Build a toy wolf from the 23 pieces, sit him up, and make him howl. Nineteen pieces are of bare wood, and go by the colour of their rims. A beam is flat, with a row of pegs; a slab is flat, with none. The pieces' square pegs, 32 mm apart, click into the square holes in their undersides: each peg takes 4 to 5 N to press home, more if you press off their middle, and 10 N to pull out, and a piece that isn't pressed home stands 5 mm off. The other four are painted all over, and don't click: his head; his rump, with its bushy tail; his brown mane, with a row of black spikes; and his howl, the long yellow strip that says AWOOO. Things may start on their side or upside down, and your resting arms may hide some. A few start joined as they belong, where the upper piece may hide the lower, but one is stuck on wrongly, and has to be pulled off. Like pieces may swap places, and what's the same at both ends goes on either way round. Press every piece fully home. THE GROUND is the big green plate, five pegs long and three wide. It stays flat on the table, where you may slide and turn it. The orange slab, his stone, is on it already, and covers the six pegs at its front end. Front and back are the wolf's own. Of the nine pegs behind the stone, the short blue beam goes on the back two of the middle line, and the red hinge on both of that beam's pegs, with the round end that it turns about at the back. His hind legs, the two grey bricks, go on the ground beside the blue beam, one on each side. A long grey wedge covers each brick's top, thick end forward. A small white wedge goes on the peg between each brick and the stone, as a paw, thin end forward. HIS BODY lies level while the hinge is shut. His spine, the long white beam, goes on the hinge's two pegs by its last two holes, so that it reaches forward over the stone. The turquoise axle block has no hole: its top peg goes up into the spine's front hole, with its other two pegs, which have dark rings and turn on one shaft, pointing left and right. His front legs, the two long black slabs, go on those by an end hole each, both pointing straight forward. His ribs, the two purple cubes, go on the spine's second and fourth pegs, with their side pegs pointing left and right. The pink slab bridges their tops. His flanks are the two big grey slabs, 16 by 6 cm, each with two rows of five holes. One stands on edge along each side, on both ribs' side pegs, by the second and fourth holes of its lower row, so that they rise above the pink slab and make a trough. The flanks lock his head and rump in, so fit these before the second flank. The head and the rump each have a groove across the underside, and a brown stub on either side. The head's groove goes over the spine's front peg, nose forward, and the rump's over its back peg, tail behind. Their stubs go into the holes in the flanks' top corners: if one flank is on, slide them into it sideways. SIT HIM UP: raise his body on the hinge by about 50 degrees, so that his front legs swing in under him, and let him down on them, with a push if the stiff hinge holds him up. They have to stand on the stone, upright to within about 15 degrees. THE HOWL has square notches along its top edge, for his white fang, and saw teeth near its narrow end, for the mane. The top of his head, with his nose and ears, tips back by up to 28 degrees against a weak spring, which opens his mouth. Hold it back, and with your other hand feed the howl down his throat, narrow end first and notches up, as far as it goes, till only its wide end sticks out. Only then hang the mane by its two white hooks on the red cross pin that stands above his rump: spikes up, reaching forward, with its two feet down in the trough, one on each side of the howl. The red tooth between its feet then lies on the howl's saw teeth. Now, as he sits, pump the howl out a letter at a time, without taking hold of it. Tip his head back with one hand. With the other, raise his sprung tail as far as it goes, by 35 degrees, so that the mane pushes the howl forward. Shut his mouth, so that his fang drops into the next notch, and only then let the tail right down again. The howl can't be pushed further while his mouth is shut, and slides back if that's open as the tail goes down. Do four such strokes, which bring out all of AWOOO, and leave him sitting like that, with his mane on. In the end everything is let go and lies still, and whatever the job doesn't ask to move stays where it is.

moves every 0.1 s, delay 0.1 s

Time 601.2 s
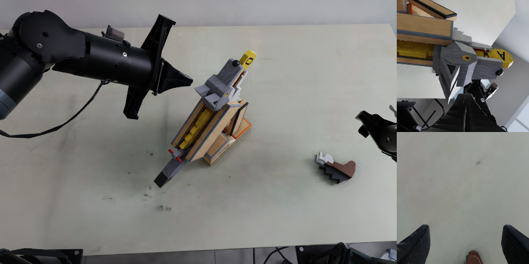C564 R607659317518591538572514432064 L495605320575562523540430559000

R494508488495519515500
R493507488494519515500
R493507488494520515500
R492506488494520515500
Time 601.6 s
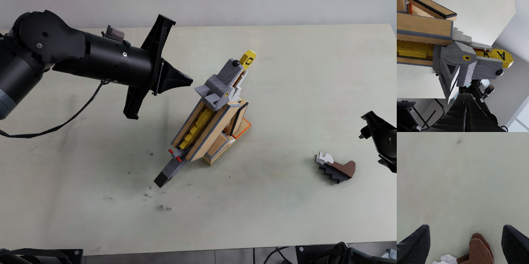C564 R606661313512595530552520417064 L495605320575562523540430559000

R491506488494520515500
R489505489494519515500
R488504489494519515500
R487503490493519515500
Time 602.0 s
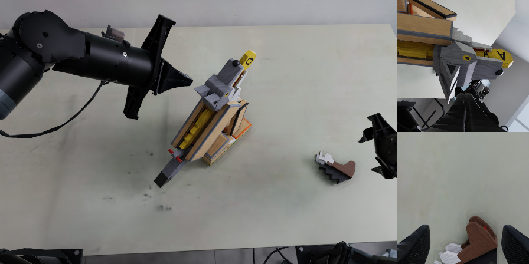C564 R604663309504597523528521406064 L495605320575562523540430559000

R487503490493519515500
R486502491493519515500
R486501491493519515500
R485500491492519515500
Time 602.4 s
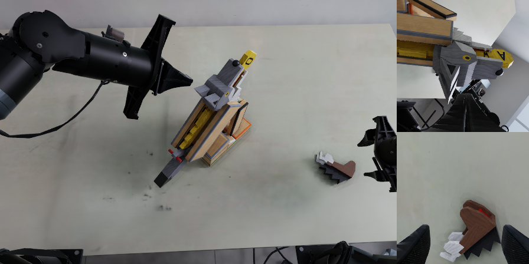C564 R600663306494598518500518402064 L495605320575562523540430559000

R484500491492519515500
R483500492492519515500
R483499493492519515500
R484505496493513512500
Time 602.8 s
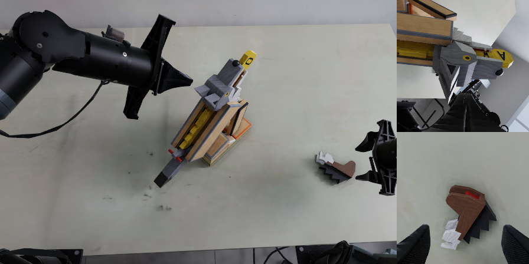C564 R597663304485598513479510403064 L495605320575562523540430559000

R487509498495507508500
R489511500497503506500
R490511500497502504500
R491511499498501504500
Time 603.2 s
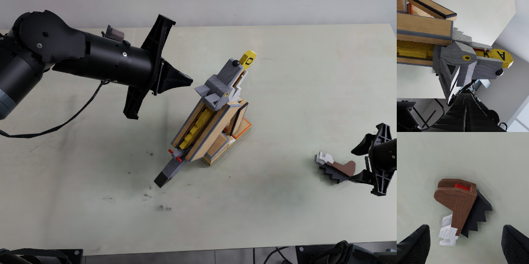C564 R594665303479597511468504405064 L495605320575562523540430559000

R491511499498501503500
R490511499498500503500
R490511500498500503500
R491508500498500503500
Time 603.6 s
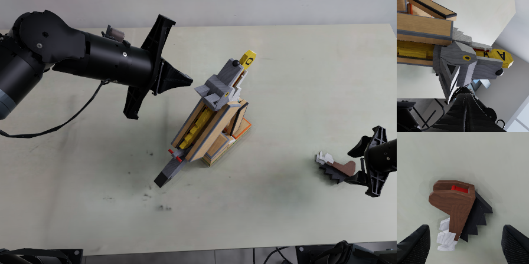C564 R593668303478597511466503406064 L495605320575562523540430559000

R492505499498499503500
R493503499498499503500
R493503499498499503500
R494503499498499503500
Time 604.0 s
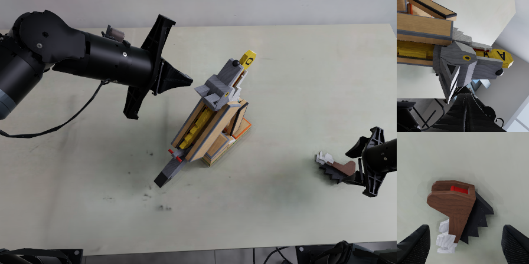C564 R593669303478597511465502406064 L495605320575562523540430559000

R494502499499499502500
R494502499
R494502499
R494502499499498502500
R494501499499498502500
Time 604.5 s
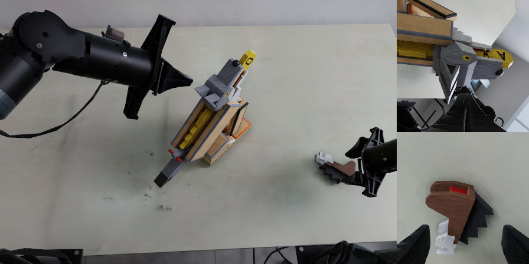C564 R593670303478597510465502406064 L495605320575562523540430559000

R494501499499498502500
R494501499499499503500
R494501499499499503500
R494501499499498502500
R495502499
R495502499
R495501498498498502500
R495501498498498502500
R495501499499498502500
R495502499
R495502499
R495501499499498502500
R495501498498498502500
R495501498498498502500
R495501499
R495501500
R492509500499497502500
R489515501499496502500
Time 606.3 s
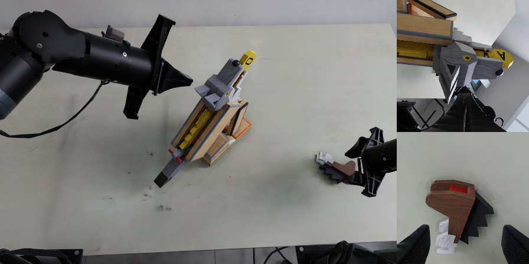C564 R592670303477597511465502406064 L495605320575562523540430559000

R487518500498496502500
R489514500499496501500
R490512500499497502500
R491511500499497502500
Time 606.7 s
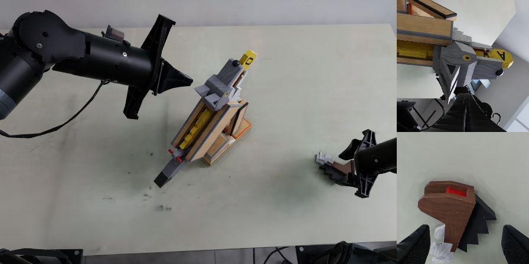C564 R591674304477597510466501406064 L495605320575562523540430559000

R491511499499497502500
R491510499499497502500
R491510499498497502500
R491510499498497502500
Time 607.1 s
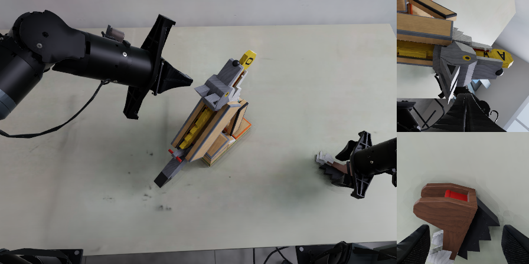C564 R590677304477597510466502406064 L495605320575562523540430559000

R492510499499498502500
R492508498499498502500
R493505498499498502500
R493503498498497502500
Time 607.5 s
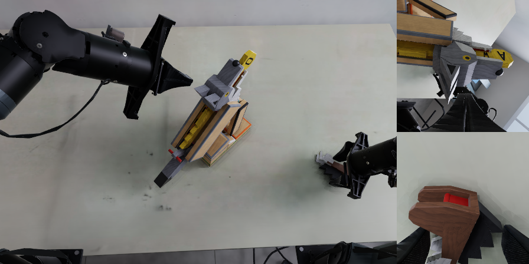C564 R589679304478597510466502406064 L495605320575562523540430559000

R493503498498497502500
R493503498498497502500
R494502498499498502500
R494502498499498502500
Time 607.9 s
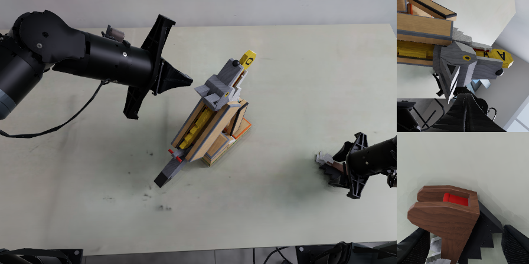C564 R589679304477597510466502406064 L495605320575562523540430559000

R494502498499497502500
R494502497498497502500
R494502497498498502500
R494502498498498502500
R495502498499498502500
R495502498499498502500
R495502498499498502500
R495502498498498502500
R494502498498498502500
R495502498499498502500
R495502498499498502500
R495502498499498502500
R495502498498498502500
R495502498498498502500
R495502498499498502500
R495502498
R495502498
R495502498498498502500
R495502498498498502460
R495502498498498502460
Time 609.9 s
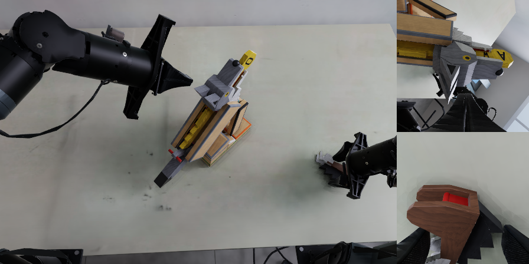C564 R589679304477597510467502406058 L495605320575562523540430559000

R495502498499498502460
R495501499499498502460
R496502499499498501460
R495502498499498502460
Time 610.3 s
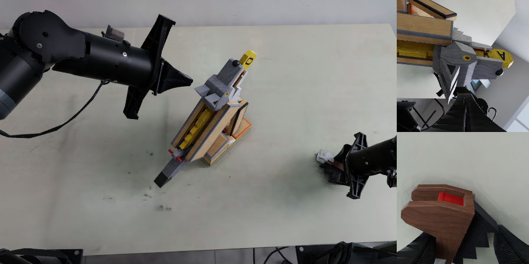C564 R589679304477597510467502406050 L495605320575562523540430559000

R495502498
R495501498498498502490
R495501498498498502490
R495502498
R495502499
R495501499
R495501499
R496502499
R495501499
R495501499
R496502499
R495502499
R495501499
R496501499
R496502499
R495502499
R495501499
R496501499
R495502499
R495502499
R495501499
R496501499
R496502499
R495502499
R495501499
R496486500 L495505506504499504500
R496472500 L490510512508499508500
R495461501 L486513516510499511500
R497466515500499502490 L484514518511500513514
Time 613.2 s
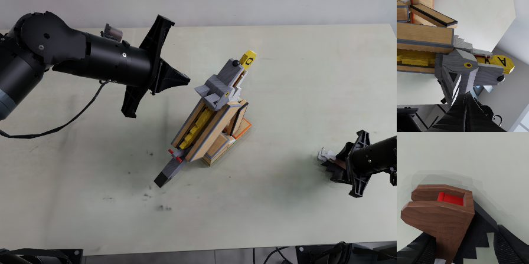C564 R589675305477597510466502406050 L493606322572564526543429556000

R498474527501501503490 L484514519511500513506
R498480535501502503490 L484515519510500513500
R496485538501503503490 L484514520510500513500
R494489539500503504490 L484515521510500514506
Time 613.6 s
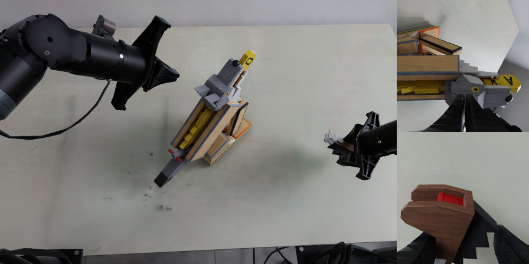C564 R591665316477596514462505407050 L487610327562570535554429546003

R493491539500503505490 L484514520510500513506
R490492540500503505490 L484513520511501513509
R488492541501503506490 L484512520511501514507
R487492540501503506490 L485512520510501514500
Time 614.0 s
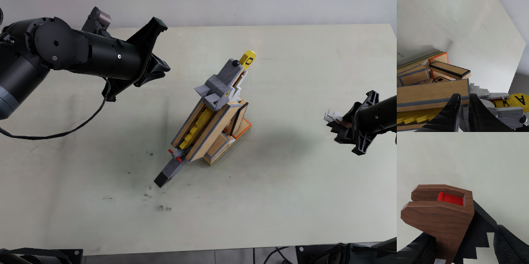C564 R591663328476596517458506409050 L483612332553573543563432538011

R486493541501503506490 L485511519510502514507
R484494541500503506490 L486510518510503514507
R483495540500502506490 L488509518510503513500
R480496539500502507490 L488508518510503513507
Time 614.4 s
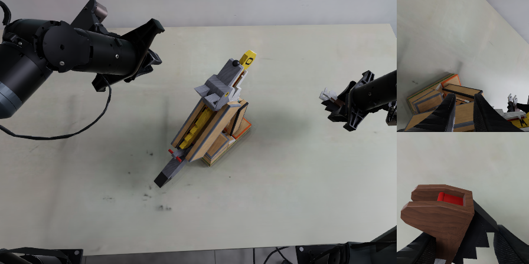C564 R589662342474594522453507412050 L477614338544574550573438529019

R478497539500502507490 L487507518510503514506
R477497538501502507490 L487507517509503514500
R475497537501502507490 L488505517509503514506
R474497537500502507490 L489504517510504514506
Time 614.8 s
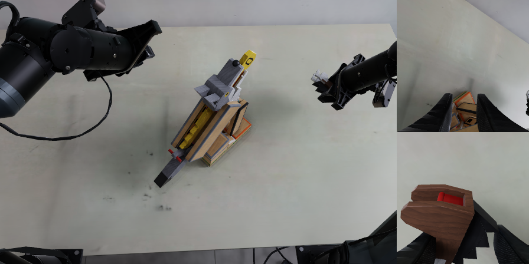C564 R584661357470592526447507415050 L472615343534574558583447519027

R473497536500502507490 L489503517510504513500
R470498535500502508490 L490501517510504513506
R468499534500502508490 L490502517510504514506
R467499532500502508490 L491503516509505514500
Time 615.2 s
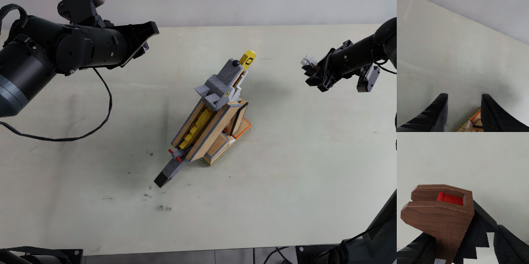C564 R579661369467590529443506418050 L469614347528571564589456511033

R462493524500499508490 L492501516509505514500
R457487517501497508490 L493501516509506514500
R456484512502496507490 L494500515509505513500
R454481508502495507490 L495499515509505513500
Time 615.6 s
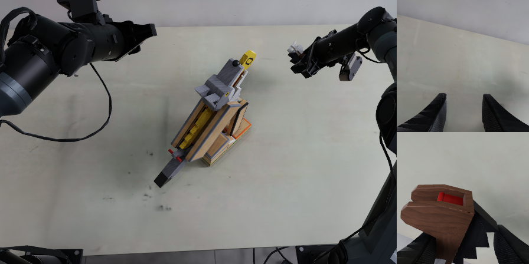C564 R568659378461586532442504419050 L465613352521567571596470500035

R453479505502495508490 L495498514509505514500
R454479504502495508490 L496499514509506514500
R453478502502494508490 L498498513509507514500
R453475500503494507490 L499498513509507514500
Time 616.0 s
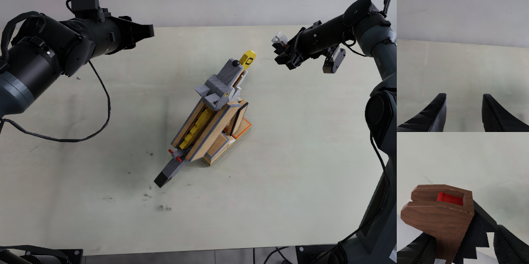C564 R555654381455583534443503418050 L462610356515562577599485493035

R454475499503494507490 L500499512508507513500
R453473498503494508490 L501499512508507513500
R453470498503493508490 L502499512508507513500
R454469497504494508490 L502499511508507513500
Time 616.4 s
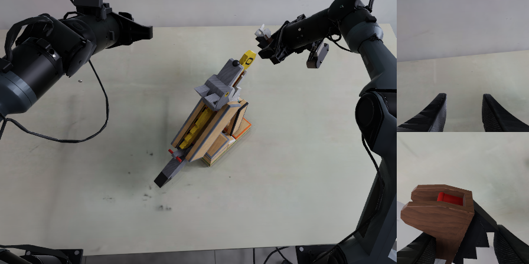C564 R544650381449579534446501416050 L461608359513557581599498486035

R453469494503493508490 L503499511508508514500
R453469492503493508490 L504498510507508514500
R454469491503493508490 L504499510507508514500
R454469489503493508490 L505499509507508513500
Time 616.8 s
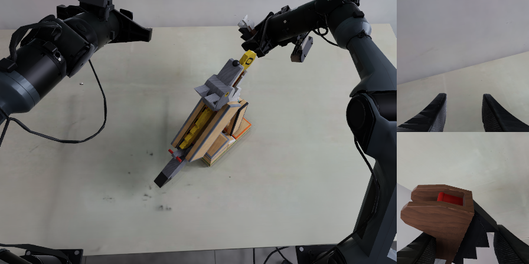C564 R530642381442574534450501413050 L461606362511551585596516478035

R454468488502493508490 L506497510508508513500
R455469488502493508490 L507498509507508513500
R455469486502493508490 L507500508507508514500
R455469483502492508490 L508500508507508514500
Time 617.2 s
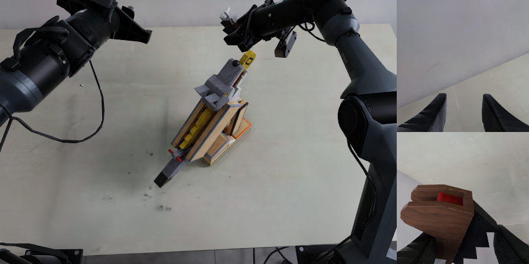C564 R519636379436569533453499412050 L461604364512546588592529473035

R456469483502492508490 L509500507506508513500
R456469481502492509490 L509501507506509513500
R455470479502492509490 L509501507506509514500
R456471478502492509490 L508501507506509513500
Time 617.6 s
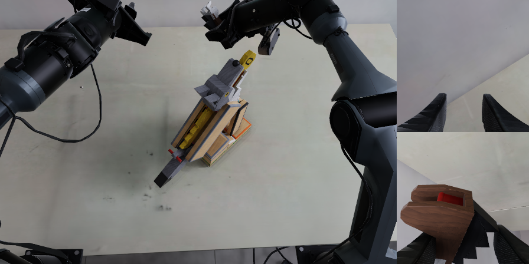C564 R507629375429564531458497409050 L462602366513540591584544468035

R458487478501492508490 L509501507506509515500
R461501479502493508490 L511502507507511517500
R473505485502495506490 L512503506508512519500
R483501491502496504490 L513503506508513519500
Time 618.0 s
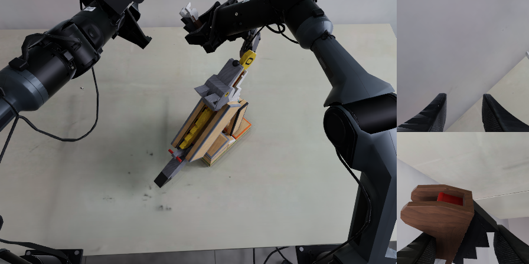C564 R496627370423558526464494407050 L465600368517535592571560464035

R491494495502497502490 L513504505508513519500
R494492496502497502490 L513505505507513520500
R494493496502497502490 L513507504507513520500
R494492496502497502490 L513508504507513520500
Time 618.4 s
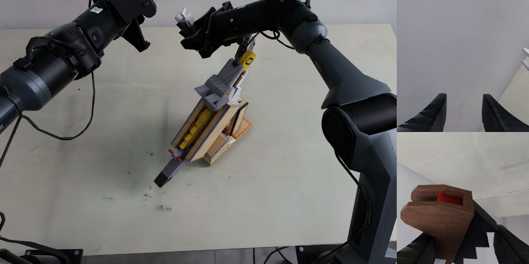C564 R494629369422557526465494407050 L469600368523530592550578462035

R494493496502497501490 L512509503507513519500
R494493496501498501490 L512510502507513519500
R494493496501498501490 L512512501506513519500
R494493496501498501490 L512513501506513519500
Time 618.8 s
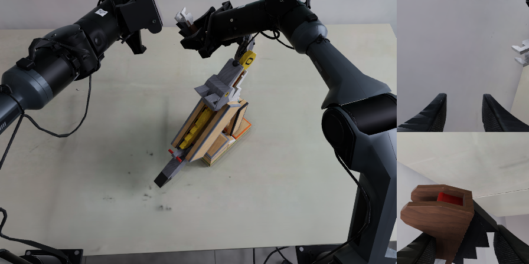C564 R494629369422557526465494407050 L473600369531528591526589464035

R494493496502497501490 L511514500506513519500
R494493496502497501490 L510515500506514519500
R494493496502497501490 L509516499506514519500
R494493496501498501490 L508517499506514519500
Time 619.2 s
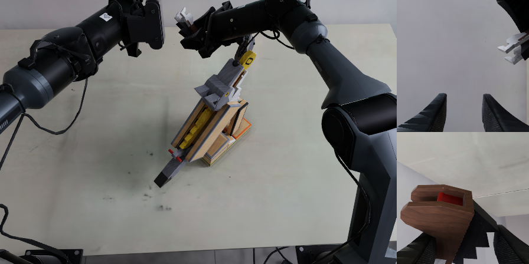C564 R494629369422557526465494407050 L476602368539528588501595470035

R494493496 L507518498506514519500
R494493496501498501490 L507518498506514518500
R494493496502497501490 L506518498506514518500
R494493496502497501490 L506518497507514518500
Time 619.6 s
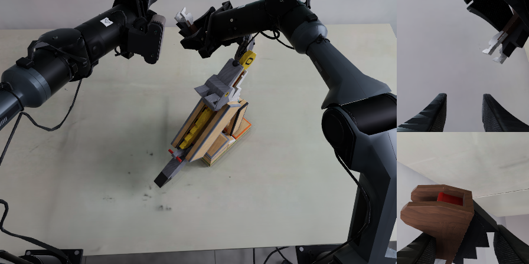C564 R494629369422557526465494407050 L478606367547529583477595480035

R494493496502497501490 L505519497507514518500
R494493496501498501490 L505519496508515517500
R494493496501498501490 L505519496508515517500
R494494496 L505519495508515517500
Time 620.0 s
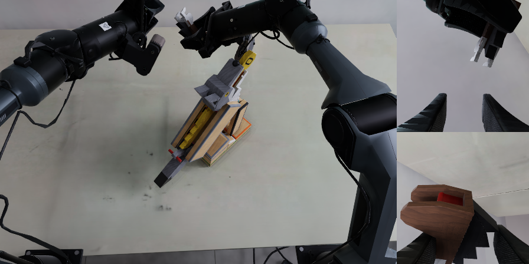C564 R494629369422557526465494407050 L479609365554531578456590495035

R495494496 L505520495508515516500
R495494497501498501490 L505521496508515516500
R495493497 L508520501505511511500
R495493497 L511518506503507507500
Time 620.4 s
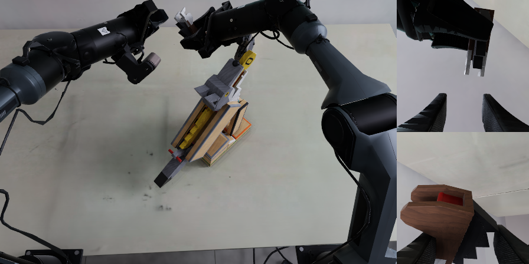C564 R494629369422557526465494407050 L481614363562534571441579514035

R495494496 L511514509501504503500
R495494496 L510509509501503502500
R495494496 L510506508
R495494496 L511505507
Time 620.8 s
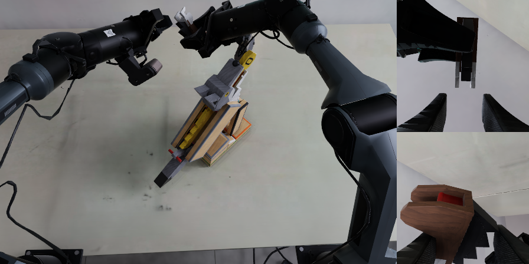C564 R494628369422557526465494407050 L482618365563535569438576518035

R495495496 L512505507500502500500
R495494496 L511506507
R496495497 L509505506
R496495497 L507504504
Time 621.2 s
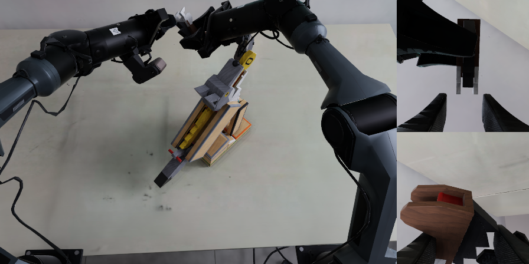C564 R494628369422557526465494406050 L484619367564535569437575519035

R496495497 L506503503
R496495497 L505502502
R496495497 L504502502
R496495497 L504502502
R497495497 L504502502
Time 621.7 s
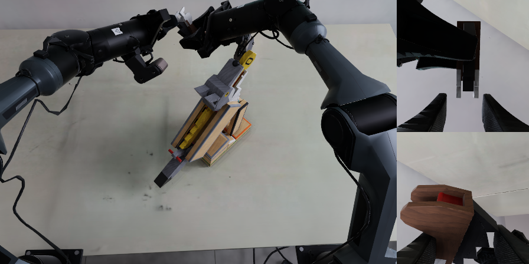C564 R493628369422557526465495406050 L485619367564535568437575520035

R498496498 L504503502
R499497498 L504503502
R499497498 L504502502
R499497498 L504503502
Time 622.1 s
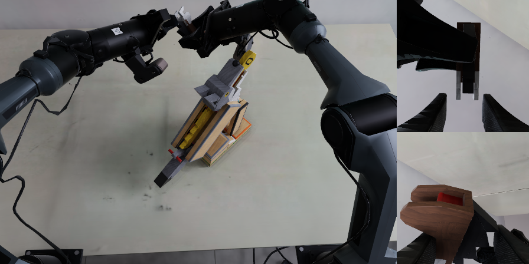C564 R493628369422556526466495406050 L485619367564535568437575520035

R499497498 L504503502
R499498498 L504503502
R499498498 L504503502
R499498498 L504503502
R499498498 L504503502
R499498498 L503502502
R499498499 L502500501
L501500501
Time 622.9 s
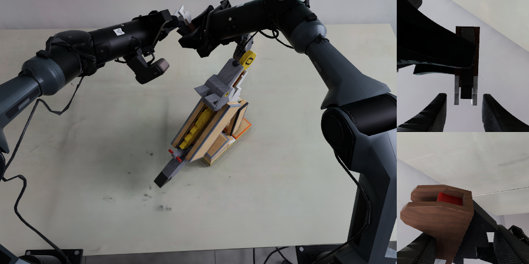C564 R493627369421556526466495406050 L486620368564535568438576520035

hold
hold
hold
hold
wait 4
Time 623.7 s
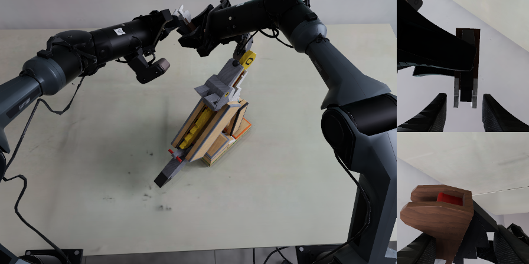C564 R493627368421556526466495406050 L486620368564535568438576519035

L505503507
L509506512
L511507514501500501500
L507506510
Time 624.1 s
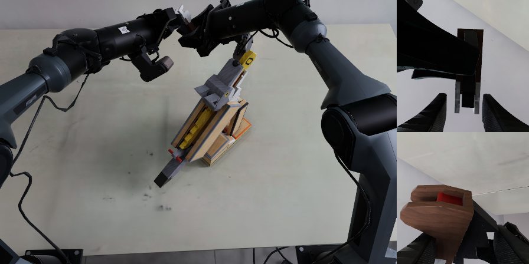C564 R493627368421556526466495406050 L488621370565535567439576520035

L505504508
L504503508
L505503508
L504503507
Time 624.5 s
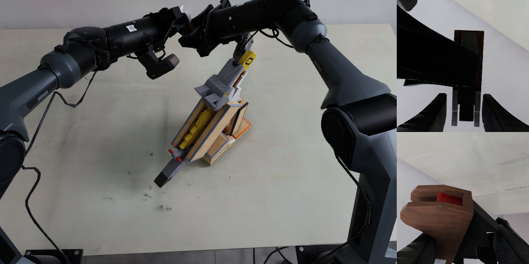C564 R493627368421556526466495406049 L491622373565535568438576520035

L504504506
L504503506500499502500
L503503506
L501502504
